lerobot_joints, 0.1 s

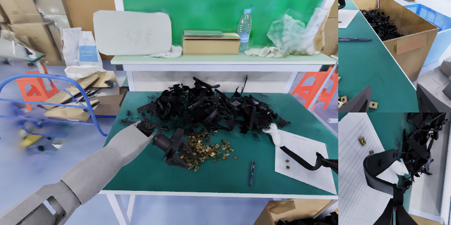R joints -42 -92 76 93 14 24 -15, 548 -543 94, 80 45 -39, 36 15 92, 3. L joints 46 30 -56 -76 33 1 86, 548 -18 97, -48 -81 -33, -87 50 4, 55. Torso joints -415. Base. Camera 155 61 634, 79 0 -61, 0 -100 0
{"right_j1.pos": -41.7, "right_j2.pos": -92.4, "right_j3.pos": 76.5, "right_j4.pos": 92.8, "right_j5.pos": 14.2, "right_j6.pos": 23.7, "right_j7.pos": -14.6, "right_grip.pos": 3, "left_j1.pos": 45.9, "left_j2.pos": 30.3, "left_j3.pos": -55.8, "left_j4.pos": -75.8, "left_j5.pos": 32.8, "left_j6.pos": 1.1, "left_j7.pos": 85.6, "left_grip.pos": 62, "t1.pos": -415.0, "forward.pos": 0.0, "left.pos": 0.0, "turn_left.pos": 0.0}

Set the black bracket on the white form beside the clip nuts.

{"right_j1.pos": -40.7, "right_j2.pos": -91.6, "right_j3.pos": 77.8, "right_j4.pos": 87.2, "right_j5.pos": 14.6, "right_j6.pos": 24.8, "right_j7.pos": -18.7, "right_grip.pos": 0, "left_j1.pos": 47.1, "left_j2.pos": 31.1, "left_j3.pos": -59.4, "left_j4.pos": -75.8, "left_j5.pos": 34.8, "left_j6.pos": 0.4, "left_j7.pos": 84.4, "left_grip.pos": 63, "t1.pos": -415.0, "forward.pos": 0.0, "left.pos": 0.0, "turn_left.pos": 0.0}
